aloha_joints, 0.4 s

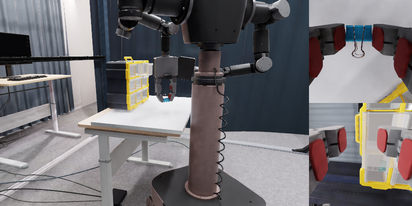R joints -102 94 -141 85 -6 18 -96, 489 52 294, 63 76 14, 7 12 -99, 53. L joints -1 105 18 -81 -93 70 88, 296 76 78, 2 -3 -100, 9 100 -3, 40. Camera -808 679 355, 88 -42 -23, -43 -90 0
[-0.021, 1.824, 0.319, -1.414, -1.620, 1.230, 1.536, 0.37, -1.788, 1.641, -2.463, 1.478, -0.108, 0.315, -1.684, 0.50]

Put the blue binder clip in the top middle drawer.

[-0.068, 1.753, 0.272, -1.495, -1.626, 1.247, 1.405, 0.37, -1.788, 1.641, -2.463, 1.478, -0.108, 0.315, -1.684, 0.50]
